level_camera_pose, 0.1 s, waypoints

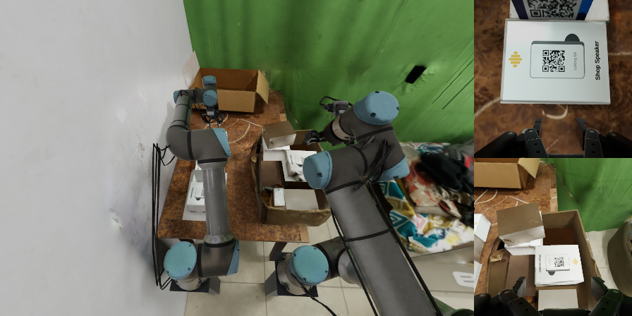R 302 534 488, 1 88 47, 100 2 -6, 87. L -166 859 941, -1 99 -14, -100 0 4, 49. Camera 962, -2 78 62, 100 2 0
R576633372501588547600502494087 L458715485499599486400500504049

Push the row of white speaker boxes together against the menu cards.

L459707487499599486400500504050
